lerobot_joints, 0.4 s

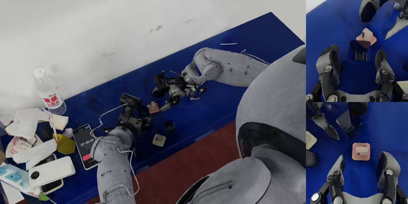R joints -67 -71 60 -82 -70 -40 37, 438 -24 24, 31 70 -64, 91 -41 -1, 67. L joints 60 -62 -41 -67 69 -35 7, 445 57 26, 36 -84 -41, -91 -41 2, 67. Camera 39 379 868, 41 -38 -83, -68 -73 0
{"right_j1.pos": -67.5, "right_j2.pos": -71.0, "right_j3.pos": 60.3, "right_j4.pos": -82.1, "right_j5.pos": -69.9, "right_j6.pos": -40.2, "right_j7.pos": 37.0, "right_grip.pos": 56, "left_j1.pos": 59.7, "left_j2.pos": -61.5, "left_j3.pos": -40.6, "left_j4.pos": -67.2, "left_j5.pos": 68.5, "left_j6.pos": -35.2, "left_j7.pos": 6.5, "left_grip.pos": 56}

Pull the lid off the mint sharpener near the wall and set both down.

{"right_j1.pos": -70.8, "right_j2.pos": -62.6, "right_j3.pos": 62.6, "right_j4.pos": -94.3, "right_j5.pos": -59.8, "right_j6.pos": -38.2, "right_j7.pos": 43.1, "right_grip.pos": 57, "left_j1.pos": 63.7, "left_j2.pos": -52.3, "left_j3.pos": -44.2, "left_j4.pos": -79.9, "left_j5.pos": 62.3, "left_j6.pos": -35.8, "left_j7.pos": 1.3, "left_grip.pos": 57}
